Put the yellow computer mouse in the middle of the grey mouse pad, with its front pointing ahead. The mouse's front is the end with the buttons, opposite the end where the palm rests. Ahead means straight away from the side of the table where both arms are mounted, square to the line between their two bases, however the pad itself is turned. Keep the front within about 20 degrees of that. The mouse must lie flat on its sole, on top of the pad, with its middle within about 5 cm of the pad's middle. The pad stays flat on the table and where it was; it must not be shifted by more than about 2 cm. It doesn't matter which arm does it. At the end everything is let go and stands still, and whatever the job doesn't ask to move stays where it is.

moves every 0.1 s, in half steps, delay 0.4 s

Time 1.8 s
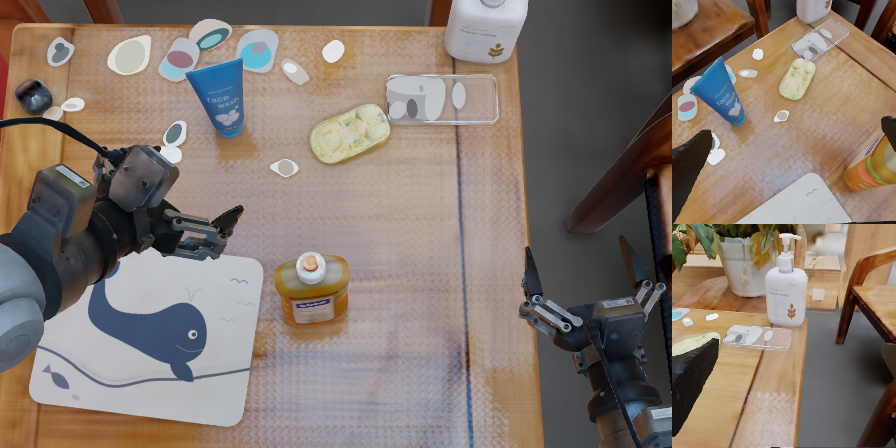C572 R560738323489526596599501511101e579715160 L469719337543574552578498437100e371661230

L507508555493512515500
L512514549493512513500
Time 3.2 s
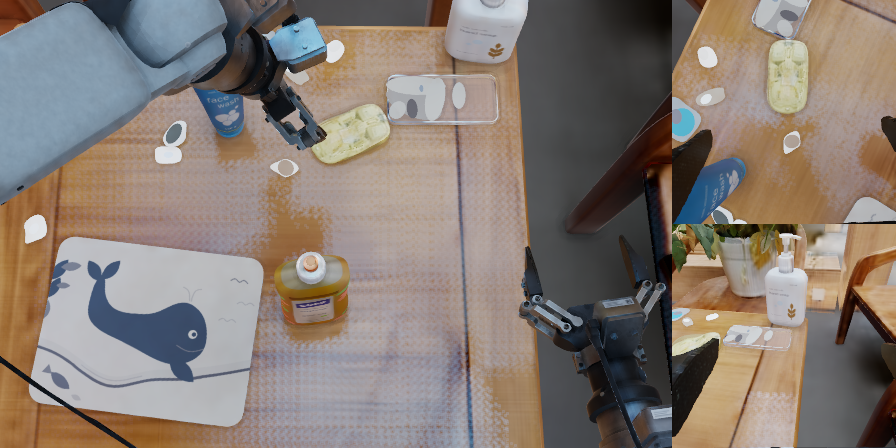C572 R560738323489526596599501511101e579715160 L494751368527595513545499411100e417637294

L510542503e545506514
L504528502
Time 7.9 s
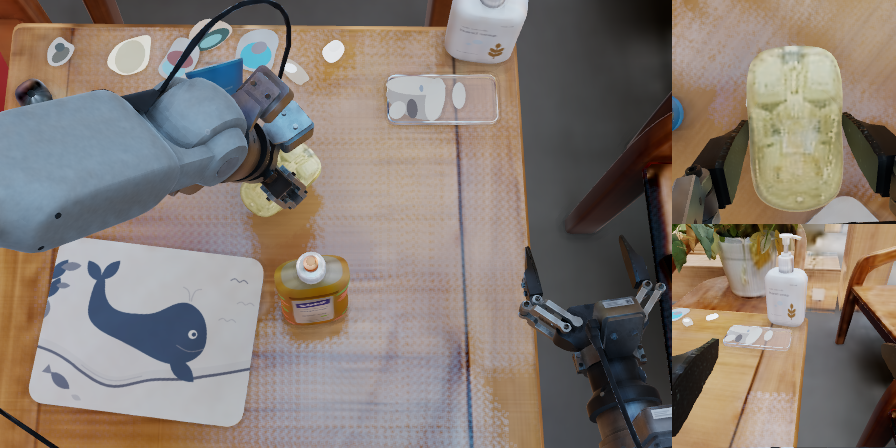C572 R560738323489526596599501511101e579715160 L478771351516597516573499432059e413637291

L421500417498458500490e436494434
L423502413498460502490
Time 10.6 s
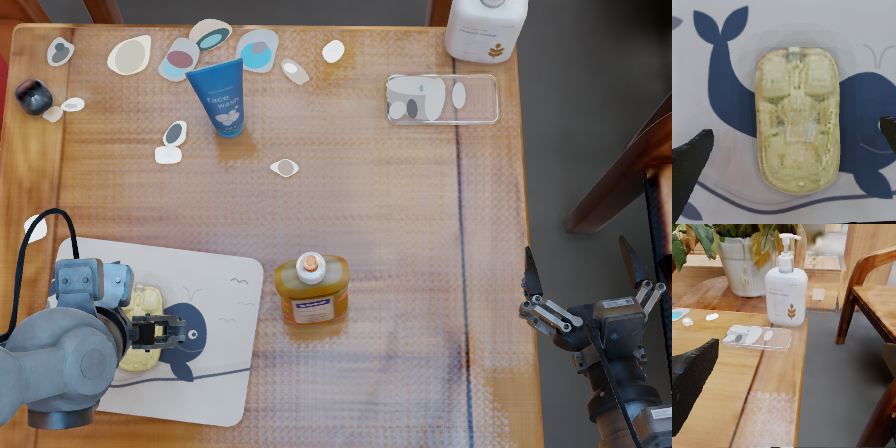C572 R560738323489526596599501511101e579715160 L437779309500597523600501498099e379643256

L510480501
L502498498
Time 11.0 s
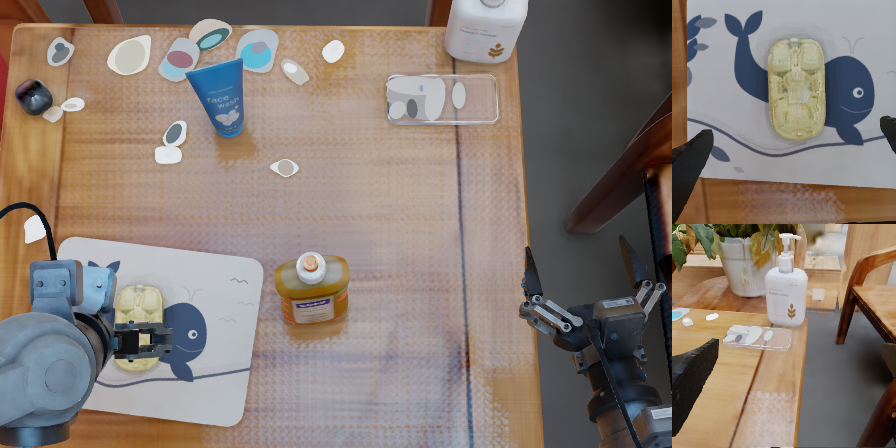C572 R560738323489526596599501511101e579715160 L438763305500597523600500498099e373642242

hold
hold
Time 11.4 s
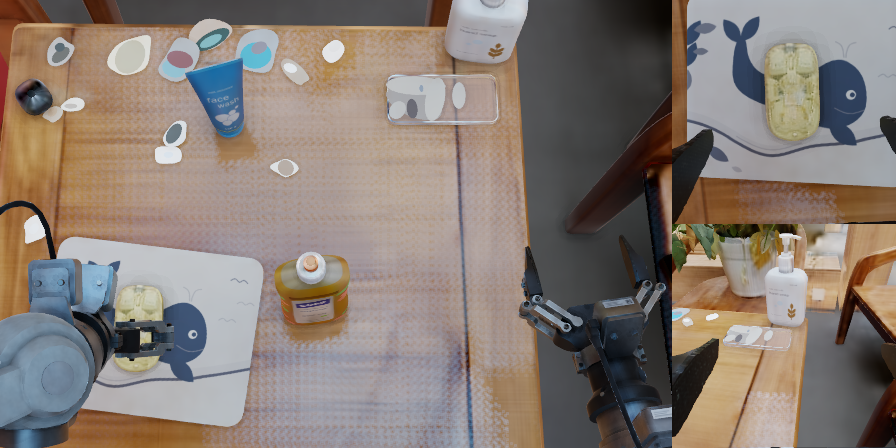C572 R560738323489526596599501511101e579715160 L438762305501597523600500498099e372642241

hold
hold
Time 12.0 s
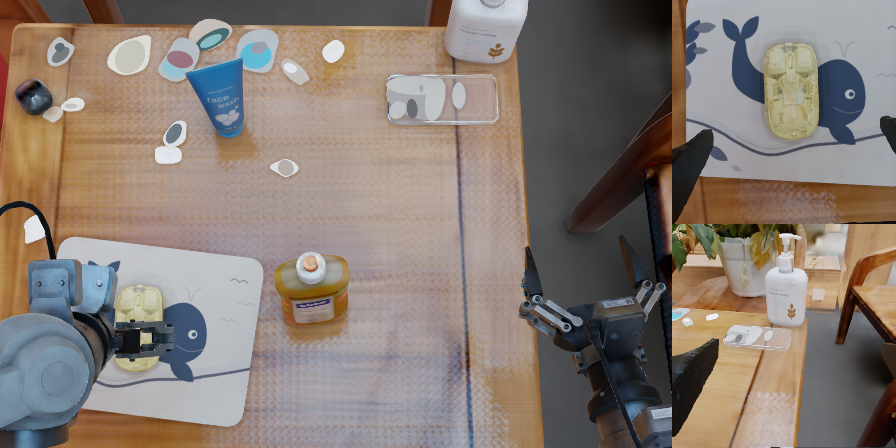C572 R560738323489526596599501511101e579715160 L438762304501597523600500498099e372642241

hold
hold
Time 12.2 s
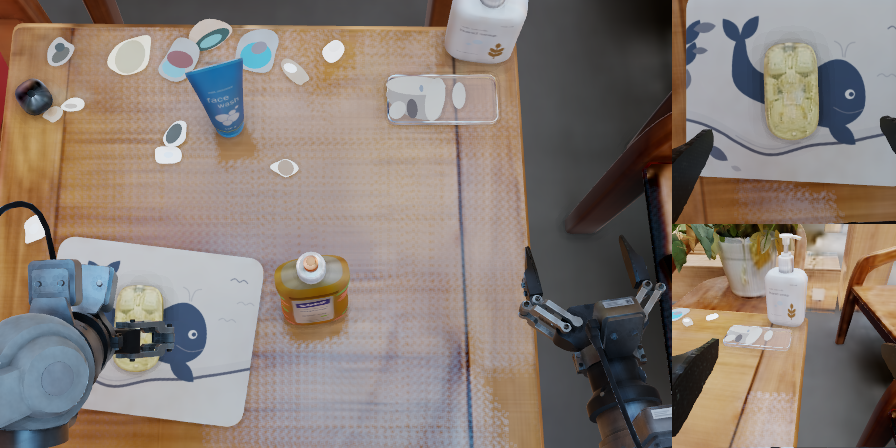C572 R560738323489526596599501511101e579715160 L438762304501597523600500498099e372642241

done
